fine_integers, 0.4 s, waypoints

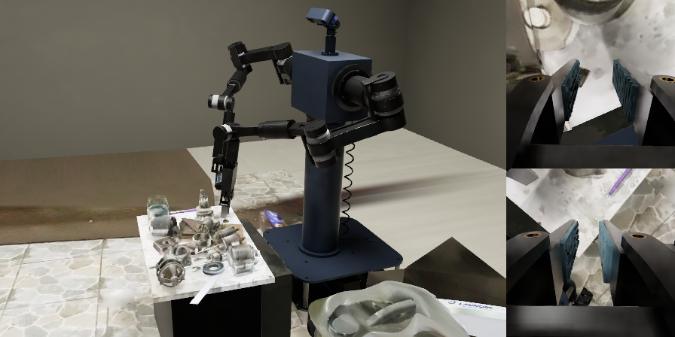R 397 -174 95, 24 26 -94, 59 -80 -7, 18. L 421 -32 33, 11 -6 -99, -50 -86 0, 31. Camera 951 1737 894, -32 -88 -34, -94 34 0
39741,-17428,9525,-27878,-8963,-4604,1780,42086,-3162,3262,29979,-8118,1961,3081

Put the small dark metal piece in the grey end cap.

39749,-17444,9521,-27878,-8966,-4604,1870,42366,-2733,3351,29989,-8129,1970,3166
